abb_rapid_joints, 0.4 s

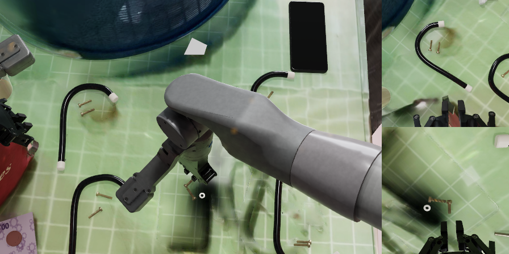R joints 91 2 -113 -64 17 11 68, 449 40 48, 0 0 -100, 66 75 0, 11. L joints -114 66 128 -87 -63 36 -42, 482 326 153, 31 -36 -88, -76 -66 0, 13. Camera 148 25 965, 39 2 -92, 6 -100 0
T_ROB_R: MoveAbsJ [90.5,2.2,-113.5,-64.1,16.9,10.8,68.0], vmax, fine, tool0;
T_ROB_R: g_MoveTo 11.2;
T_ROB_L: MoveAbsJ [-113.7,66.1,127.7,-87.0,-63.2,35.6,-42.0], vmax, fine, tool0;
T_ROB_L: g_MoveTo 12.7;

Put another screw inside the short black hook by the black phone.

T_ROB_R: MoveAbsJ [86.2,0.3,-115.3,-60.3,15.5,9.6,65.3], vmax, fine, tool0;
T_ROB_R: g_MoveTo 10.3;
